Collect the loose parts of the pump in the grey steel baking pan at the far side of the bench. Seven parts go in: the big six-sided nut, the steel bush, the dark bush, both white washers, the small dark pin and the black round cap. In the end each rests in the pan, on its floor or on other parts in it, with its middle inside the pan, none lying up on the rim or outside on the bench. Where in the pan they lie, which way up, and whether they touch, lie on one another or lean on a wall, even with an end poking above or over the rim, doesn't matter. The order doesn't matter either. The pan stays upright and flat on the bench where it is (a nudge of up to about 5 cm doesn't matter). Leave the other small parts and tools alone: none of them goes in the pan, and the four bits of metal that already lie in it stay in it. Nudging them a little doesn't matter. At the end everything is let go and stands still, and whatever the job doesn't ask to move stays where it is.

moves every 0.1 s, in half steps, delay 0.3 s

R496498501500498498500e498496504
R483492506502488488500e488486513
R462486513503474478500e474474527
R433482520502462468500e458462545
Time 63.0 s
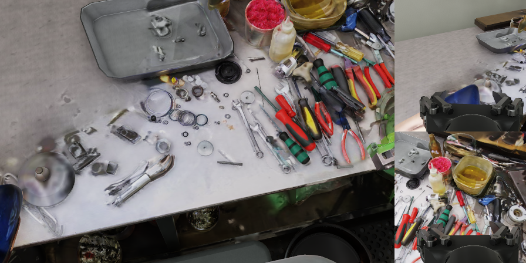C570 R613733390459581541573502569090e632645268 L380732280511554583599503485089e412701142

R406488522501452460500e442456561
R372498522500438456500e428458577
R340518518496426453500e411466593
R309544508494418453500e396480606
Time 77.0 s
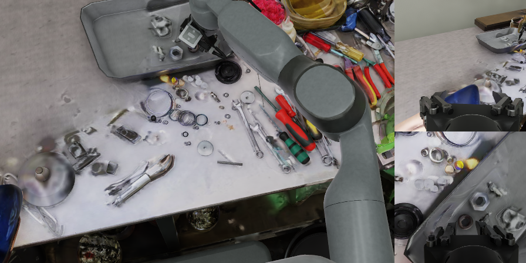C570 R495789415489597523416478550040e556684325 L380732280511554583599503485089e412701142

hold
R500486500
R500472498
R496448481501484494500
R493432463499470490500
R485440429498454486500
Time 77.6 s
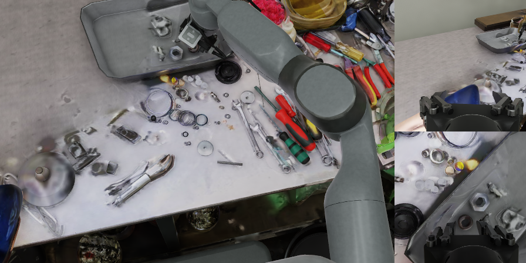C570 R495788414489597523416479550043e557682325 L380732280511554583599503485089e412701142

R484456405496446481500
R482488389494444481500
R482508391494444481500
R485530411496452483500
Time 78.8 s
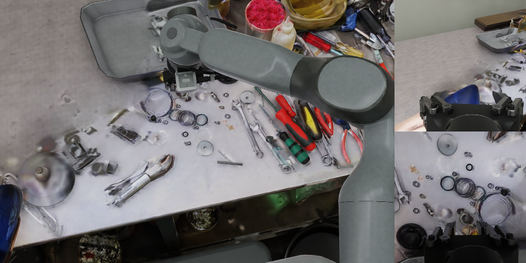C570 R490784380499599513401501484043e563670324 L380732280511554583599503485089e412701142

R500524502500500500494
R502536502
R501542504
R502534502
R500524500
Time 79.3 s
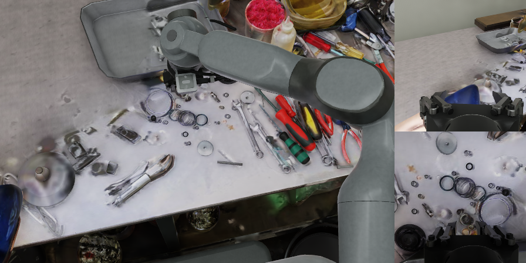C570 R489787380499599513401501484038e562672325 L380732280511554583599503485089e412701142

R498510500
R500506500
hold
hold
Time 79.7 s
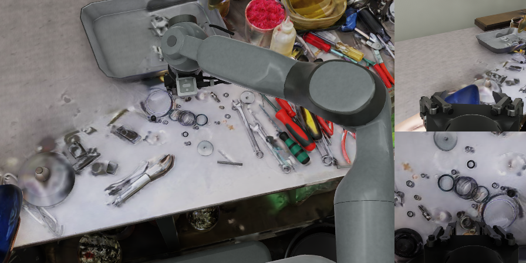C570 R490792381499599513401501484038e561675325 L380732280511554583599503485089e412701142

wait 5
R500500500500500500463
R500500500500500500463
R500500500500500500475
R500500500500500500476
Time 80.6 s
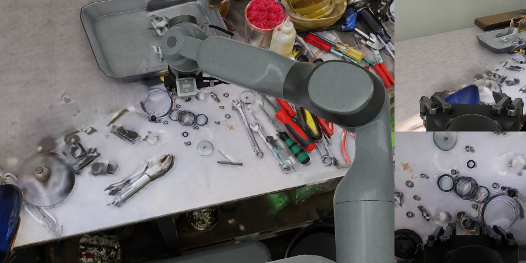C570 R490793381499599513401501484032e561675325 L380732280511554583599503485089e412701142

R500500500500500500476
R500500500500500500476
R498488500
R498474500
R491438511508500503490
R483410524515500508490
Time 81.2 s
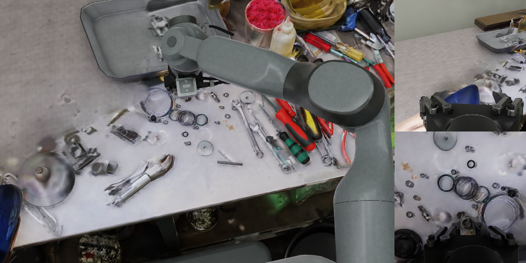C570 R490793381499599513401501484025e561674325 L380732280511554583599503485089e412701142

R463404550521498513490
R449414570522498515490
R440456577522500515490
R433492578521500513490
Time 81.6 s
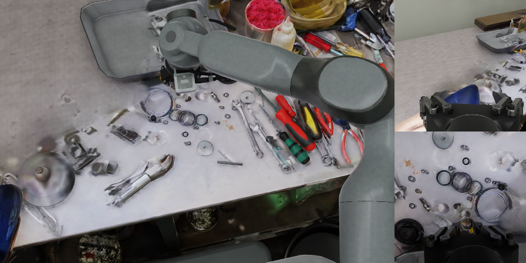C570 R487782384496598519401499484025e563670324 L380732280511554583599503485089e412701142

R449538554517500510490
R461562537515500510490
R482566516509500505490
R493558505508500503490e504548502
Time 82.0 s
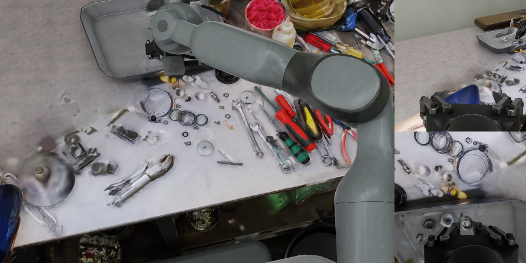C570 R473775401485592537402491483025e559671325 L380732280511554583599503485089e412701142

R496538499e508536501
R499528494
R500510500
hold
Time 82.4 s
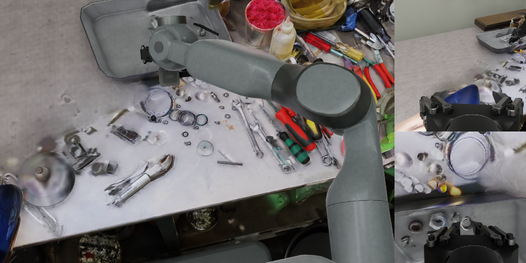C570 R471786404483589542402490481025e556678325 L380732280511554583599503485089e412701142

hold
hold
R500498502500500502514
R500496502500500502514
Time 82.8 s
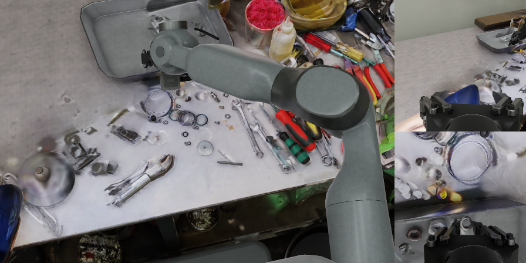C570 R471788404482589542402489482025e557680325 L380732280511554583599503485089e412701142

R502498500500500500512
R502498500500500500505
hold
hold
hold
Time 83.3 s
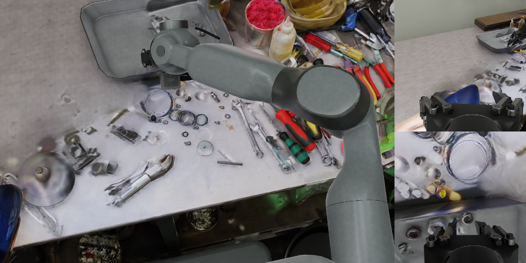C570 R470788404481589542402488482037e557680325 L380732280511554583599503485089e412701142

hold
R500486498500500500515
R500474498500500500515
R511452477494500497511
R523436459489498494500
R539440428485498492500
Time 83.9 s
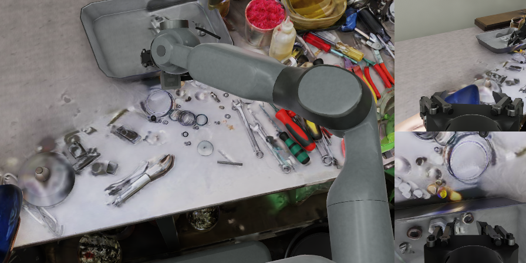C570 R471786403482589542402488482046e558679325 L380732280511554583599503485089e412701142

R555456404481498490500
R561482387477496489500
R565494389477496489500
R567510388477498489500
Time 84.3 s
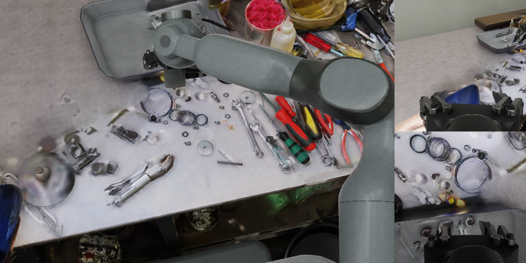C570 R479776388487594530402493482052e566671324 L380732280511554583599503485089e412701142

R565518387477498489500
R563526389477498489500
R560530395479496489500
R551532416483498492500
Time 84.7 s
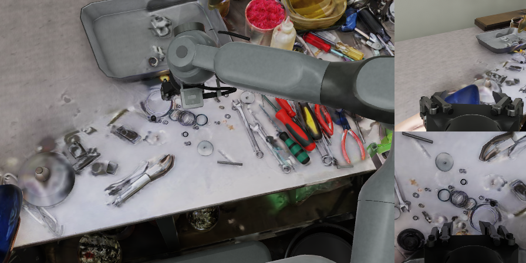C570 R490777367494599516402497481052e575666322 L380732280511554583599503485089e412701142

R541532433485498492500
R525526459491500495500
R515524474
R508514487
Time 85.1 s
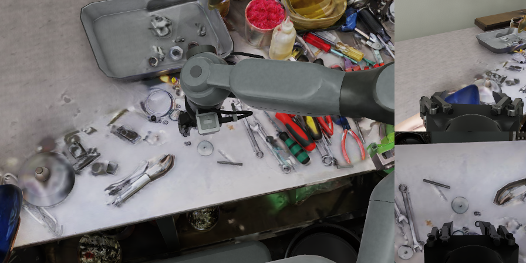C570 R500782348500600502402501479052e582666321 L380732280511554583599503485089e412701142

R503508492
R500504498
R500504498
hold
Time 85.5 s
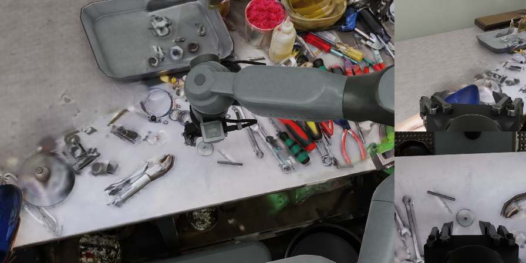C570 R503785343502600500402502479052e583667321 L380732280511554583599503485089e412701142

hold
hold
hold
R500510500
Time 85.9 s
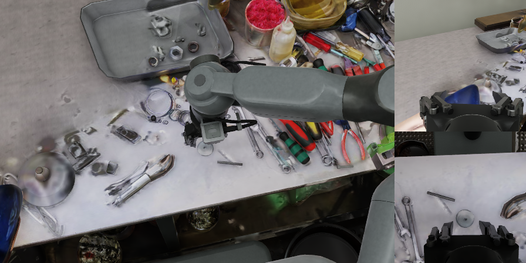C570 R503785343502600499402502479052e583667321 L380732280511554583599503485089e412701142

R502520500
R502530498
R500532498
R500528498
R500522498
R498514498
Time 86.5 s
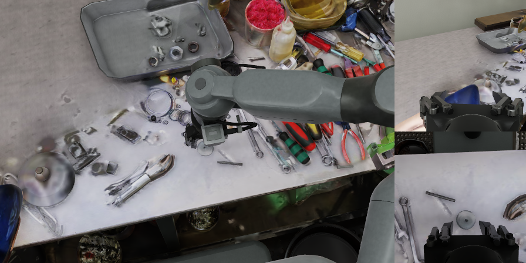C570 R504790343502600499402501479052e583669321 L380732280511554583599503485089e412701142

R498510498
R498504500
hold
hold
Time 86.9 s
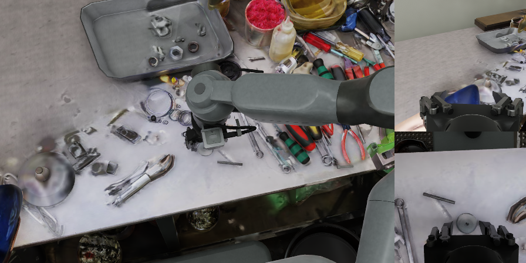C570 R504793343502600499402502479053e582671321 L380732280511554583599503485089e412701142

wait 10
R500504498500500500460
R500506498500500500460
R501506496498500500460
R501502496498500500461
R501498496500500500461
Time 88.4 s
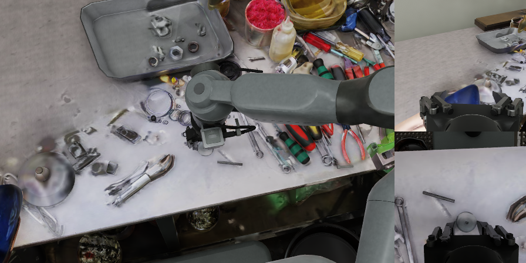C570 R504793344502600500402502479042e582671322 L380732280511554583599503485089e412701142

R501494494500500500461
R501496494
R502496498
R502496500
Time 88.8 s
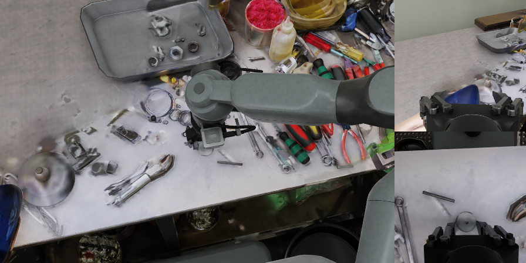C570 R503793343502600500402502479041e582671322 L380732280511554583599503485089e412701142

R502496500
R502496500
R502496500
R500496502
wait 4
R500484502
R499470504
R498442532504506502490
R499420556505514505490
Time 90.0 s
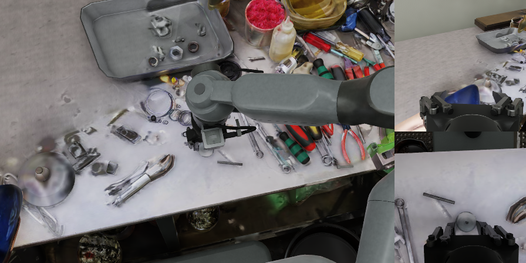C570 R504793343502600499402502479041e582670321 L380732280511554583599503485089e412701142

R499418599507522507490
R500426625509526507490
R504448642511528507490
R499462645511526507490
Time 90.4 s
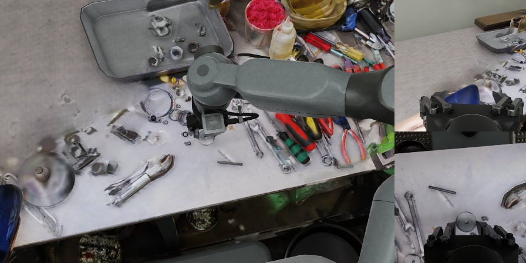C570 R504781350500600500401500485041e583666320 L380732280511554583599503485089e412701142

R499484645509526507490
R498500643507526507490
R499524633507526507490
R496538625507524507490
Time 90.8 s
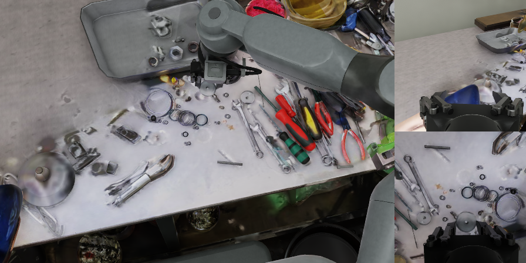C570 R504771378496600508400496504041e580665321 L380732280511554583599503485089e412701142

R498556595505520505490
R496564574505518505490
R495566542504514502490
R497564522502510502490
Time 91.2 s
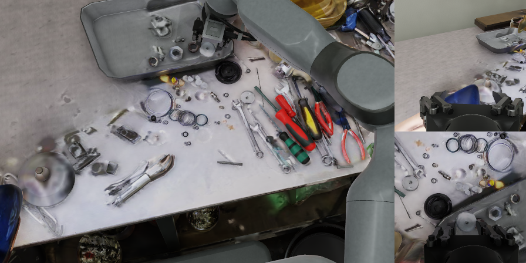C570 R505775408493599515403489522041e566674324 L380732280511554583599503485089e412701142

R495546505
R500534500
R498516500
R500510498
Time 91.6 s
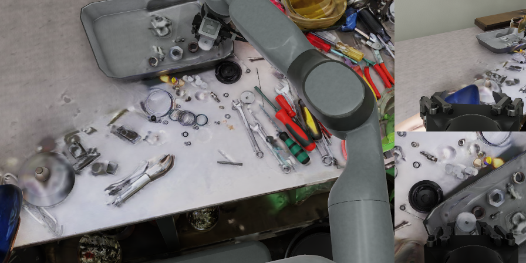C570 R504785414492598518405487529041e559682325 L380732280511554583599503485089e412701142

R500504500
R500504500
R500504498
R498506498
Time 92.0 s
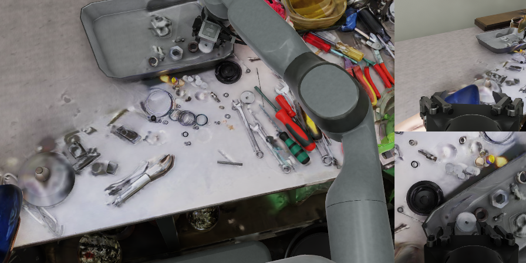C570 R504788414492598517405487529041e557684325 L380732280511554583599503485089e412701142

R498504500
hold
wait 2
R500500500500500500514
R500498500500500500510
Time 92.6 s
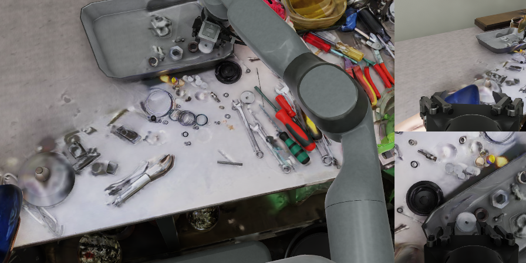C570 R504788414492598517405487529041e557684325 L380732280511554583599503485089e412701142

R500498500500500500507
hold
hold
hold
R502484498
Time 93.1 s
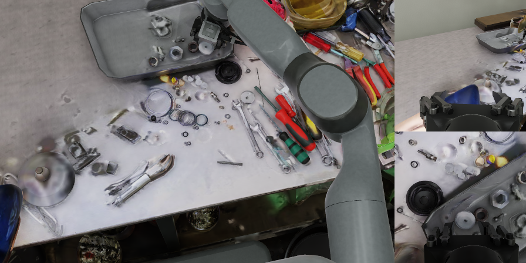C570 R504788414492598517405487529049e557684325 L380732280511554583599503485089e412701142

R502468496
R519442480496516499500
R533424464492530499500
R555442430488538498500
R577466405484544500500
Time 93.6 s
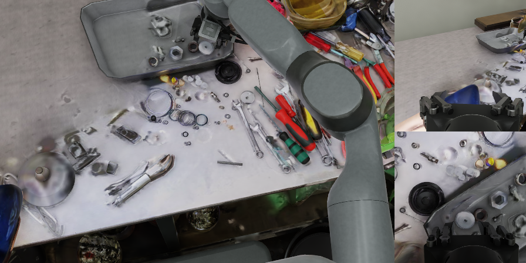C570 R505785412493598516406488531049e560682325 L380732280511554583599503485089e412701142

R589504390482546500500
R590522395484548498500
R574536409484540498500
R560538425486532498500e553492481
